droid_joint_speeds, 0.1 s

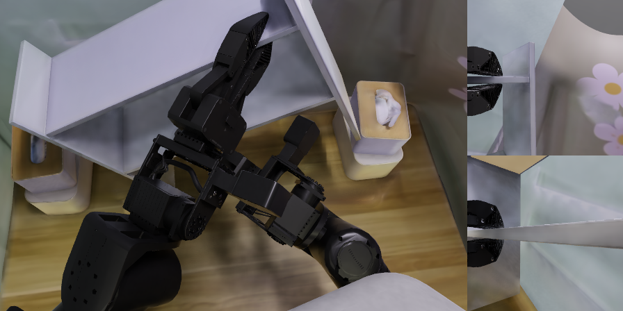R joints -5 -9 28 -115 -85 19 -33, 497 83 256, 73 61 -30, 0 -44 -90, 9. L joints -23 26 -43 -134 -46 29 -12, 501 -46 509, 77 -58 26, 0 -42 -91, 9. Camera 153 35 886, 42 -5 -91, -13 -99 0

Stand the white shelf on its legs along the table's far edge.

[-0.05, -0.25, 0.27, 0.43, -0.43, -0.53, 0.82, 1.00, -0.25, -0.10, -0.49, 0.35, -0.52, 0.11, -0.31, 1.00]
